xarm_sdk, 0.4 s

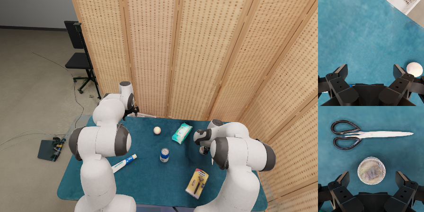R 514 -298 60, 0 0 -100, -98 18 0, 85. L 609 298 227, -1 0 -100, 59 -80 0, 84. Camera -118 37 1154, 69 4 -73, 10 -99 4
right.set_servo_cartesian([514.3, -297.9, 59.7, 179.8, -0.2, -100.4])
right.set_gripper_position(849)
left.set_servo_cartesian([608.8, 298.5, 227.3, -179.8, 0.3, 36.5])
left.set_gripper_position(845)

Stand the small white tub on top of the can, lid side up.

right.set_servo_cartesian([515.8, -296.8, 28.6, 180.1, -0.1, -100.5])
left.set_servo_cartesian([608.7, 298.6, 227.2, -179.7, 0.3, 36.5])
left.set_gripper_position(850)
